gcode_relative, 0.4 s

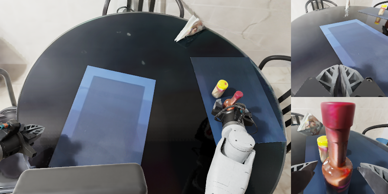R 477 -516 70, 87 -35 -36, -37 -93 0, 78. L 388 172 90, 62 -57 -54, -67 -74 0, 0. Camera -5 -20 863, 54 -17 -82, -10 -99 14

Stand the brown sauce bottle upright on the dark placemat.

T1 G91 G1 X-33.5 Y14.3 Z37.2 A0.0 B0.0 C0.0 S78.8
